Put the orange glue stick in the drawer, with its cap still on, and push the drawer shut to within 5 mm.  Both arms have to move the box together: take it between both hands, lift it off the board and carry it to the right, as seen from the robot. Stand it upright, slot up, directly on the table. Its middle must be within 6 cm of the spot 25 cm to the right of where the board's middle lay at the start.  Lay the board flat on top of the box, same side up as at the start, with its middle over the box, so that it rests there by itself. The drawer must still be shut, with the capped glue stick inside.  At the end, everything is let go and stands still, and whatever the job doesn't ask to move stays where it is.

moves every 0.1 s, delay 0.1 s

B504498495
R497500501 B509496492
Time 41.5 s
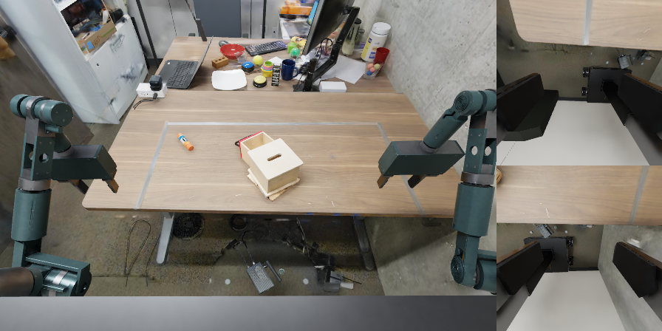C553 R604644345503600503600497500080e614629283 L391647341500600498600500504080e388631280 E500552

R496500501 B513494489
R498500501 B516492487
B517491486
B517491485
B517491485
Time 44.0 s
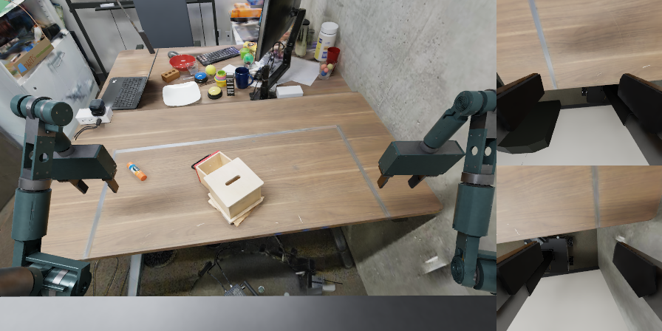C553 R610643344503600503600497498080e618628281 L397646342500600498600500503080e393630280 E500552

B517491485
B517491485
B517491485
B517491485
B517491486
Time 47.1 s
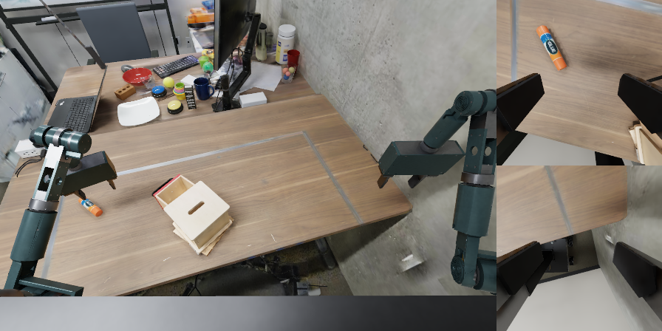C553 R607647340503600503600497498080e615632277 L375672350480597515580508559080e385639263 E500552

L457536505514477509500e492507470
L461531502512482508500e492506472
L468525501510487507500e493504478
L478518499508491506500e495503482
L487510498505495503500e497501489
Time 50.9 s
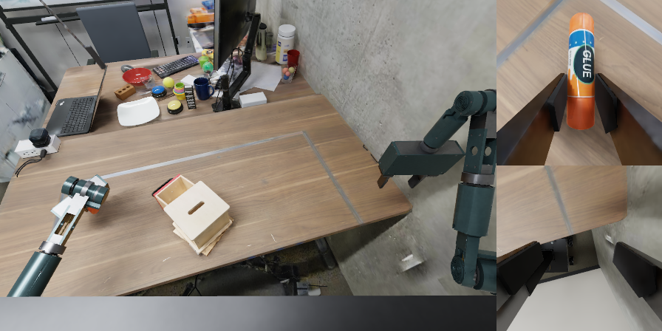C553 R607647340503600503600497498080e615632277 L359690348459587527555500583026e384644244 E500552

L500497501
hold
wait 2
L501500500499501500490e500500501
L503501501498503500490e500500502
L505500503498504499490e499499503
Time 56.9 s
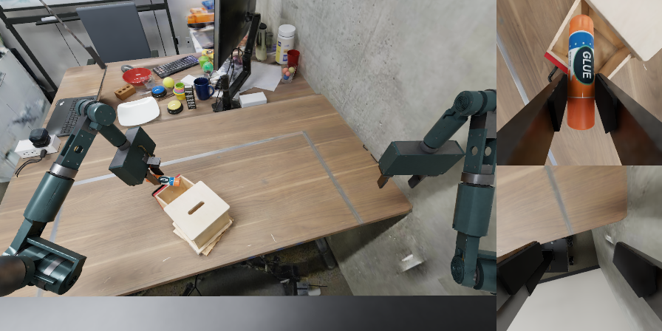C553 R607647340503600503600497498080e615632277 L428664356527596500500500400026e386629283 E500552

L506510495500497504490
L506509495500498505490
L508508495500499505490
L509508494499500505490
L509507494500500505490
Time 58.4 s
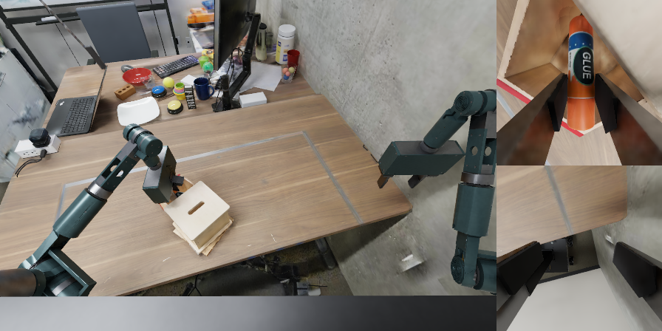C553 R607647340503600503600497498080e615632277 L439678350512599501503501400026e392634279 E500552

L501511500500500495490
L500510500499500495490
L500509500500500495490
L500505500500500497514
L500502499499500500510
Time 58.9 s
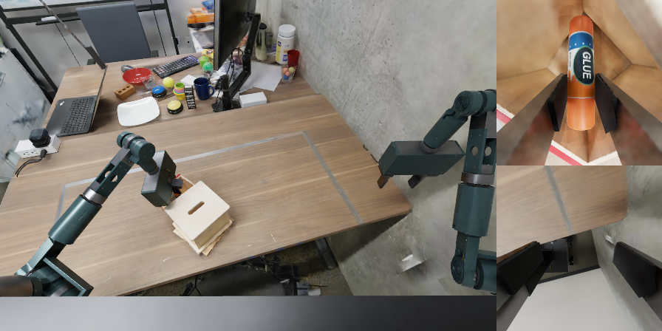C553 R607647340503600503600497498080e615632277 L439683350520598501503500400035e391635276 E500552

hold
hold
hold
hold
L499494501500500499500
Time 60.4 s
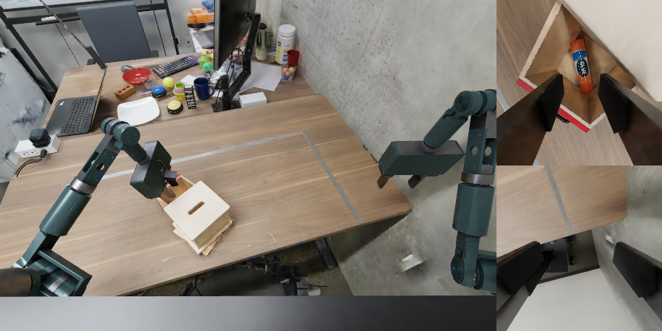C553 R607647340503600503600497498080e615632277 L438672352528596498494500400041e388632280 E500552

L493493507500514497507
L493492507499515496506
L492492507499515496508
L494492507499515496506
L493492508499515497507
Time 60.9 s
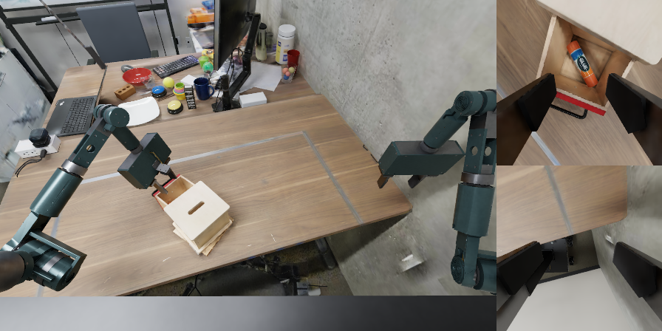C553 R607647340503600503600497498080e615632277 L434668355533594487465500406054e384626287 E500552

L493492508499515497506
L495496505500508498500
L499499502
hold
hold
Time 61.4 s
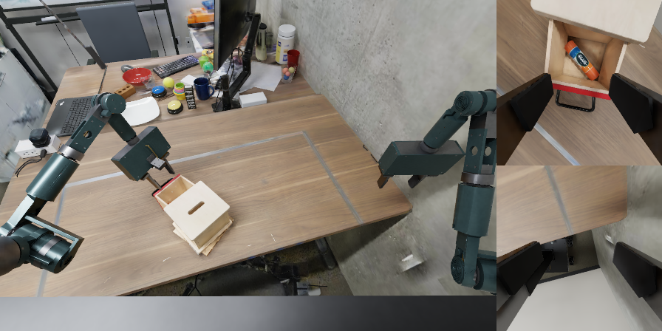C553 R607647340503600503600497498080e614633277 L432666357534593482453501412060e383621292 E500552

R496503500500499500500e498501499
R484510502501496499500e492504496
R467520503502493499500e485507491
R450529502502489499500e478510487
R434534500503486499500e473511483
R418534496506483500500e469512480
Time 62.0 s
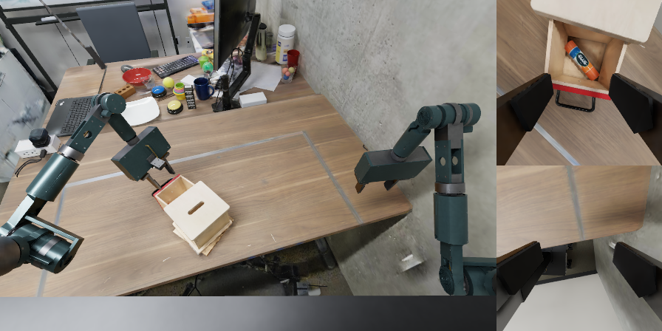C553 R586659343505600508599494514080e605636271 L432666357534593482453500412060e383621292 E500552

R406531489507481501500e467511476
R396526481508480504500e465509475
R389517474510479506500e465508473
R388507467511479508500e467505473
R389497461512480510500e469503474
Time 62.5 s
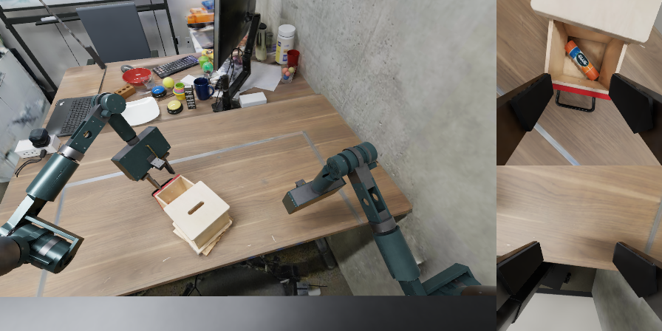C553 R530670333490596527587495548080e588640259 L432666357534593482453500412060e383621292 E500552

R397488458511482511500e472501477
R409481458510484511500e475499480
R427479462508487510500e480499484
R446481469506490508500e485498488
R470488481504494505500e492499493
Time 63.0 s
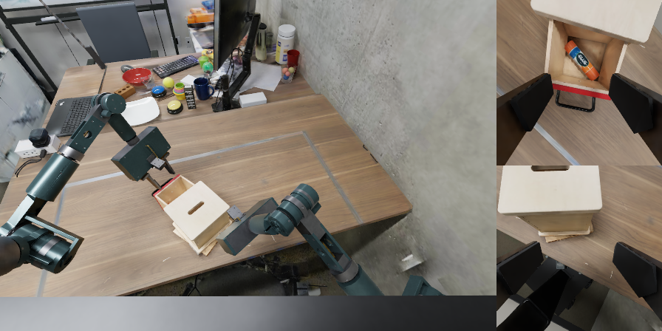C553 R486661314464586537572500570080e577641249 L432666357534593482453500412060e383621292 E500552

R489495492501498502500e497499498
R498500498
R500500501
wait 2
R498504501498500498500 L497503504500504500500
R497507502497500496500 L495506508499508499500
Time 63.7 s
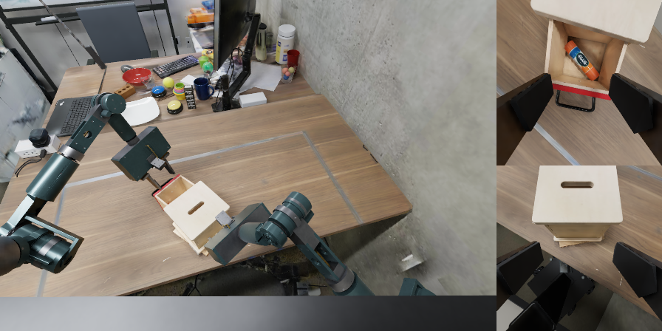C553 R483661312463586536571500571080e575640249 L432667357533592481451500413060e383620293 E500552

R497505503498500497500e500496518 L496504507499507499500
R497505503497500497493e502495522 L495504508500507500500
R497505504497499497493 L494506510500509500500
R498505502497500498500 L496505507499507500500
R497506503497500496495 L496505507499506499500
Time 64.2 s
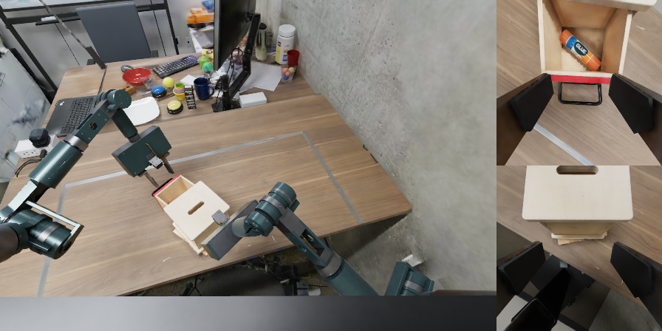C553 R481665313468589531571500571075e572638257 L429670362531592475439499421060e383614299 E500552

R496508504496500495495e495491521 L496506509499508499500
R495508504496500496494e496490524 L496507507500507500500
R497508506496500495495 L497508506500505500500
R497509505496500495495 L498510504
R495508504496500496500 L499511502
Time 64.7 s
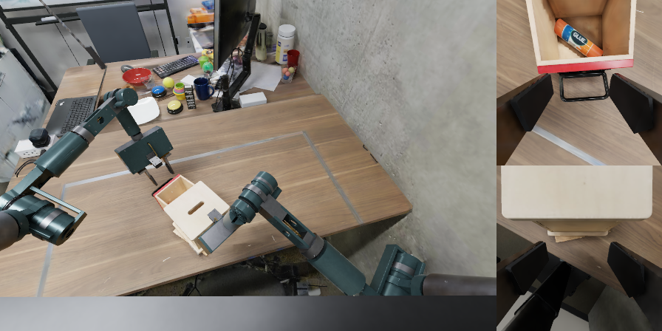C553 R479670315477594524571500571065e568633264 L427674365529591471431500428060e385610303 E500552

R496507503496500497500e497490519 L499511501
R495505504497500497500e499489522 L500512500
R496504507499500497500 L503509497
R495503506 L506506494
R494502505 L508503492
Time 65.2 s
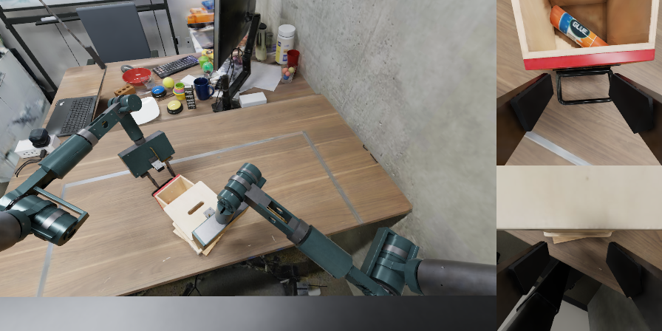C553 R477673317482596519571500571064e565629271 L428680364529591471430500428060e386611303 E500552

R495501506e501491516 L510501490
R497500504e504491518 L506500494
R501500503 L506501494
L509500492
L508500492
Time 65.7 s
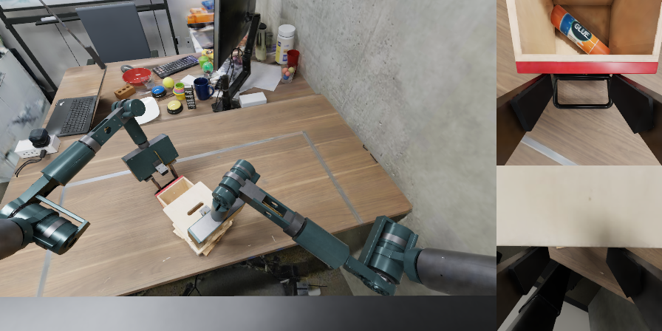C553 R475673318481596518570500571064e565627275 L432680361529592472430500428060e387614300 E500552

Re504494511 L508501491
Re505493513 L510501490
R501499502 L509500492
L509500492
L509500490
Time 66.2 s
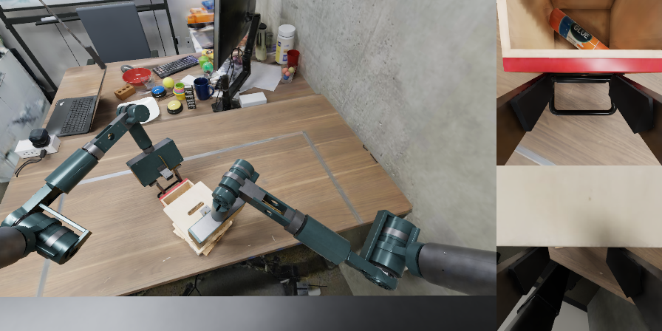C553 R475673318481596519570500571064e566625278 L436680357529592472430500428060e387618297 E500552

Re504493512 L508500491
Re505492513 L508501491
L510501491
L509500492
L508500491
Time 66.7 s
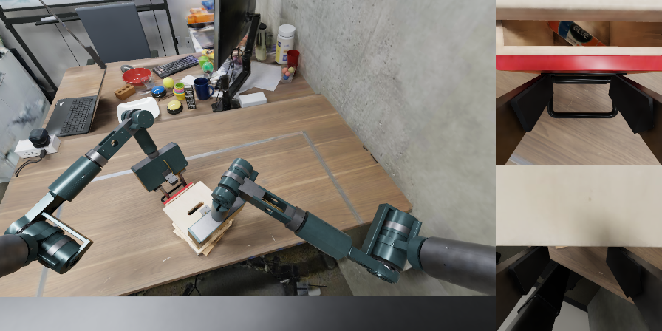C553 R475673318481596519570500571064e567624280 L441680352529591472430500428060e388621294 E500552

L509500491
R499500500e503493511 L509500492
Re503492512 L508500492
L507500493
L507501493
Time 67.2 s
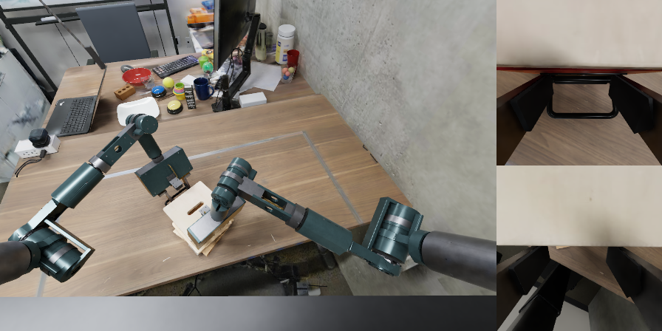C553 R475673318481596519570500571064e568623283 L445680348529592472430500428060e389624291 E500552

L505500495
R498500502 L504500496
R496500504e498491510 L505500495
R497500503e500491511 L503500497
R498500504 L502500497
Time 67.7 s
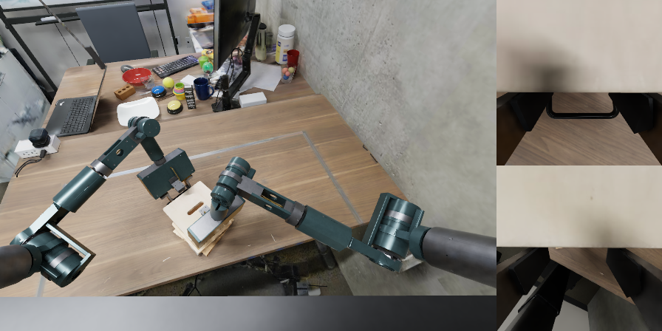C553 R474674318482597517570500572064e568622284 L446680346528592473430500428060e390625290 E500552

R497500504 L504500496
R498499503 L503500497501500501500
R500500500500500500500 L500500500500500500500 B500500500
R500500500 L500500500500500500500
R501504499
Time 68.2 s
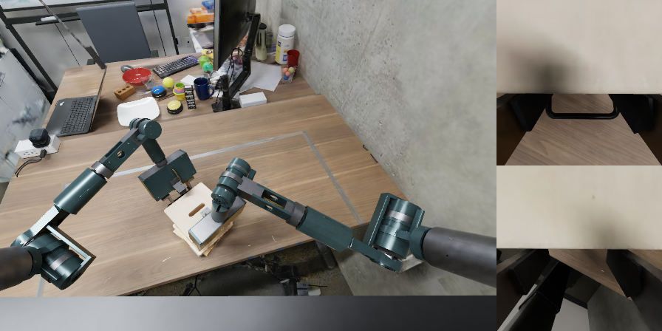C553 R475675318482597517569500572064e569622284 L447680345528592473431500428060e390625289 E500552

R502504498
hold
hold
hold
R500500501 L501500499
R499500502 L502500499
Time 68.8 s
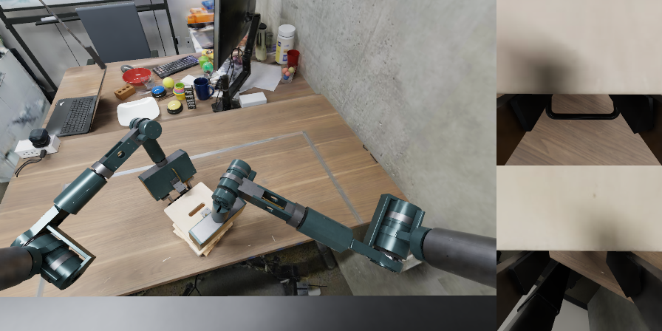C553 R475675317482597517570501572064e569622284 L448680345528592473430500428060e390626289 E500552

hold
R499499501 L501500499
R499499502e501494507 L502500498499500499500
R500500502e502494508 L502500499
R500500503 L501500499
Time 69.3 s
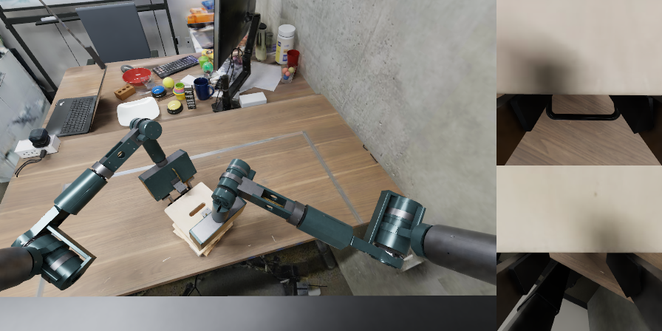C553 R476676317483597516570500572064e569621285 L448680345528592473431500427060e390626289 E500552

R499500503 L502499498
R499500503 L502500498
R499499502 L502500498
R499499502 L502500499
hold
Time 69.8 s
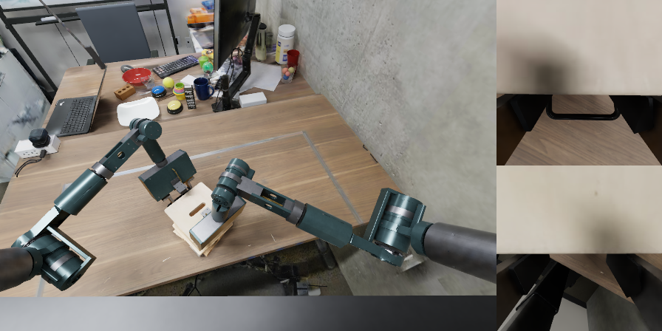C553 R476676318483597516569500572064e569620286 L448680345528592473432500427060e390626289 E500552

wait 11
R499499502 L501499499501501500500
R499498502 L501498499502501502500
R499494502 L500495500504501504500
R499490502 L500491500505501504500
R499487502 L501488499
R498485502 L502487499
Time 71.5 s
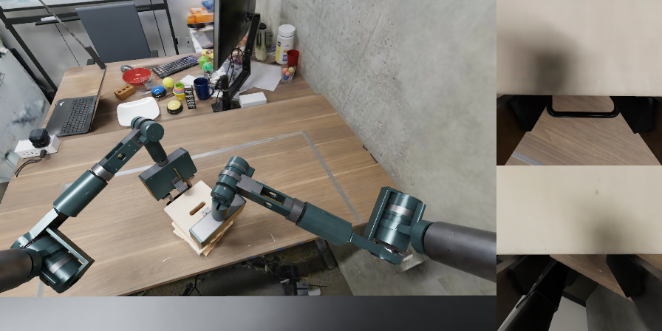C553 R476674317484598515569500573064e569619287 L448677345523595479432500427060e390626289 E500552

R498490503e502492509 L501493499
R499496502e503494508 L501498499
R500498503
R499498502
R499498502
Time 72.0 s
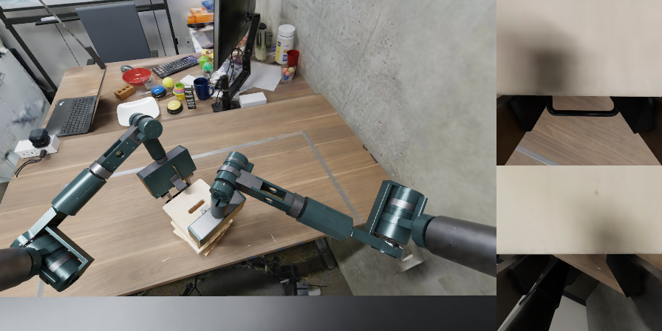C553 R476672318484598515569500572064e570618289 L448675345522595479432500427060e390626289 E500552

R499499502
R499499502
R499498502
R499498502
R499499502
R499499502
R499498502
R499498502
R499498502
R504498504 L506500501500500500500
R510499507501499501500 L510500502499499500500
R512499509501498501500 L512499502499498499500
R511499508500498500500 L511499502500498499500
R511498508500498500500 L511499502500498500500
R512498508501498501500 L512499502500498500500
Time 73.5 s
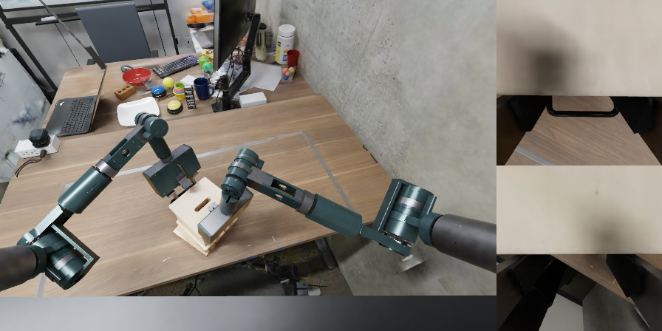C553 R482672320483597515566500575064e576618291 L453675347523595479435499424060e394625291 E500552

R512499508501498501500 L512500502500498500500
R512498508500498500500e514495509 L511500502500498500500
R508498506e511494509 L509499501
R508498508501499500500 L509499501500499499500
R511498508501498501500 L511499502500498499500
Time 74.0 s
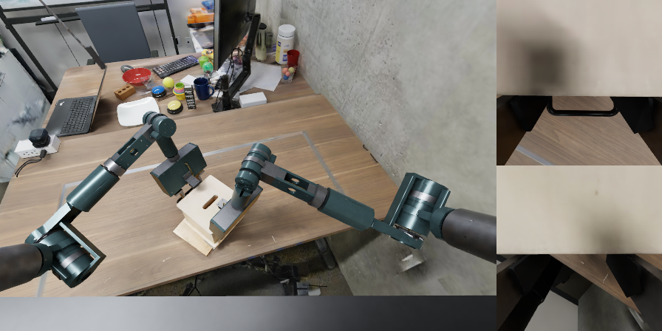C553 R488672323483598514562500578064e582617294 L457675348524595481438500421060e397625292 E500552

R512499508500498501500 L512499502500498500500
R512499508500498500500 L512500502500498500500
R508498507 L509500502
R508498507501499501500 L509499501500499499500
R510498507500498501500 L511499502500498499500
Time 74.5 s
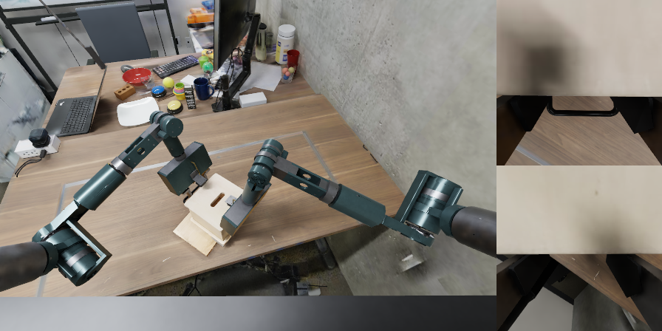C553 R494672326482597513559500581064e588617295 L462675350525595482442500418060e400624293 E500552

R512498508500498500500 L512499502500498500500e501495506
R512498508501498500500 L512499502500498500500e500494507
R508498506 L508499502
R508498507500499501500 L508500501500499500500
R510498507500498501500 L511500502500498500500
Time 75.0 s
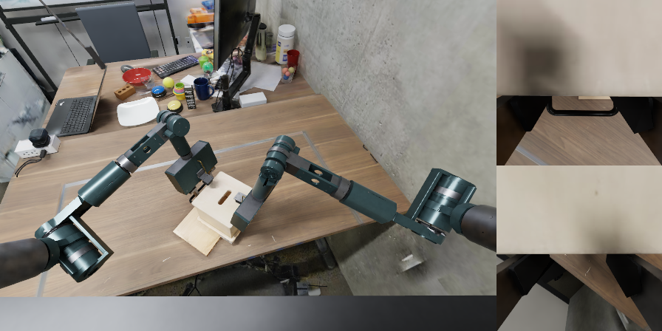C553 R500671329481597512555500584064e594617296 L467675351525595483446499416060e402622295 E500552

R512499508500498500500 L512499502500498499500
R512499508500498500500 L512499502500498499500e501495506
R508498506 L509499502e498494507
R508498506500500501500 L508499502500499500500
R510498507500498501500 L511499502
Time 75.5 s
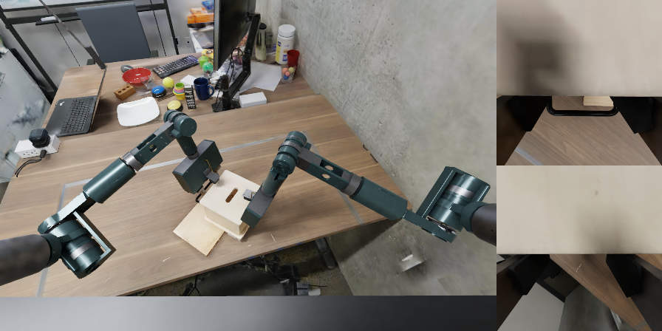C553 R506671331481597511551500586064e600616297 L472675352527595483450499413060e404620296 E500552

R511498508 L512499502500498500500
R511498508501498501500 L512499503
R507498506 L509499501500499499500e497494506
R508499506500499500500 L509499501501498499500e496494506
R510499507500499500500 L509500503
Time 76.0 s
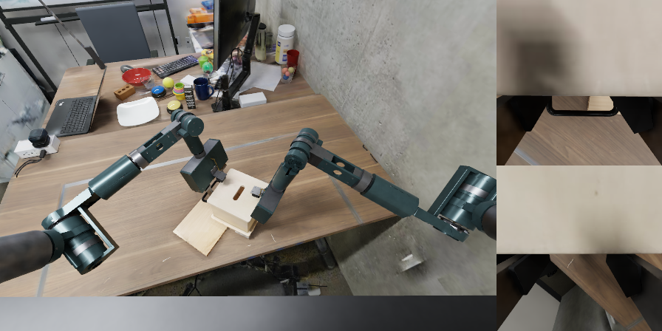C553 R512671334480597511547500588064e605615297 L477676353527595485454499411060e406618298 E500552

R511499508500499501500 L512500503500499500500
R509499506500499501500 L511499502
R510499507500499500500 L511500502500499500500
R511499507500498500500 L512500503500498499500e501492507
R511500508 L513500503500498499500e499491508
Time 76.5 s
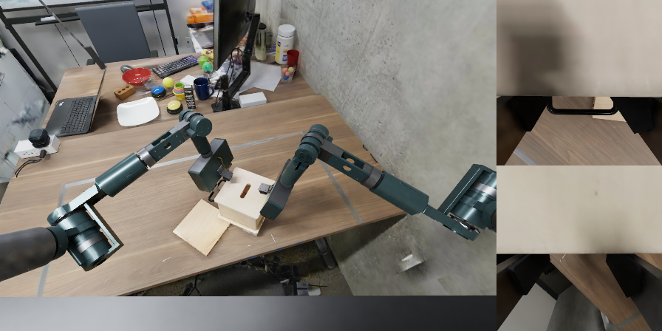C553 R518672337480598509543500590064e610614297 L483676355528595486458499409060e409616300 E500552

R508499507500499501500 L509500503
R509500506 L509501502500499500500
R511501506501499501500 L512501503
R511501507500499500500 L513501503501499500500
R508500506 L510500502e499492507
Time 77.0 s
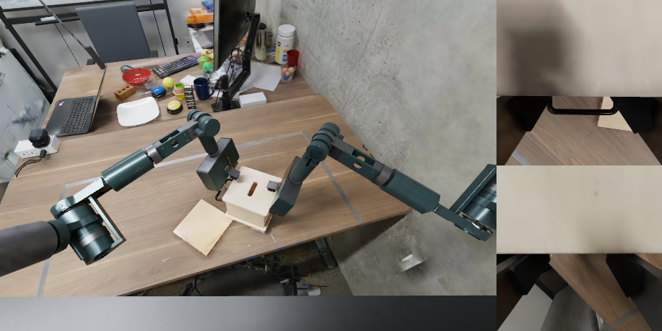C553 R524673340479597509540500592064e615614296 L488677357528595487461499408060e411613303 E500552

R508500506500499501500 L510501502500499499500e499490508
R510501506 L509502504
R511502507501500500500 L512502503500499500500
R507501504 L509501502
R507501504500500501500 L509501502
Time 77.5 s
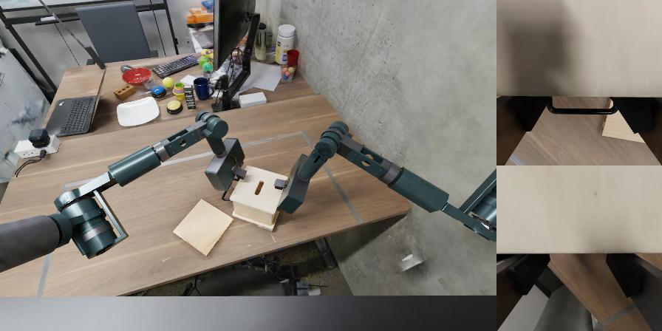C553 R529674343479597509538500592064e619613296 L493679358528595488463499407060e414609305 E500552

R509502506500499501500 L512502502500499499500
R511502507 L513502503e507491505
R506501505 L508501502e503492505
R506501505500500500500 L507501502501500500500
R509502506500499500500 L511502503501499500500
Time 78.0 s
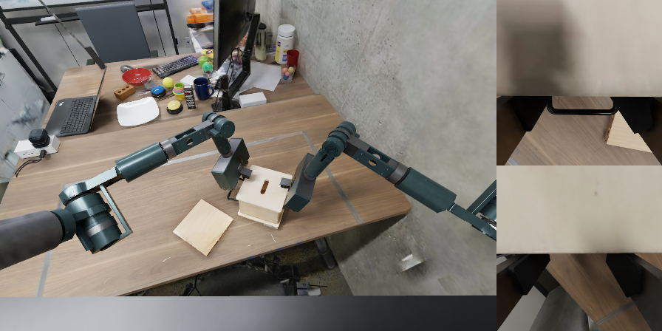C553 R534676345479597509536500593064e622613295 L497680359529595488465499406060e418607306 E500552

R509502505e504503496 L510503502
R506504504500500501500e502504495 L507504501
R503506503 L506506501
R501507502 L504506501
R499506501 L502506500
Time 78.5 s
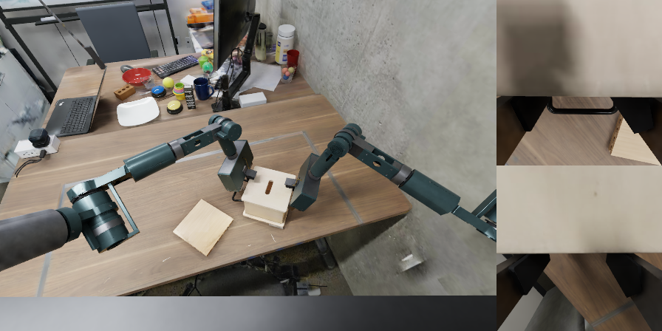C553 R538679347478597508534500594064e625614293 L500684360529595489467499406060e422605306 E500552

R504502499 L498503501
R508499497 L494500502
R510498497 L493500502
R512498497 L491500504
R508493498 L492498504
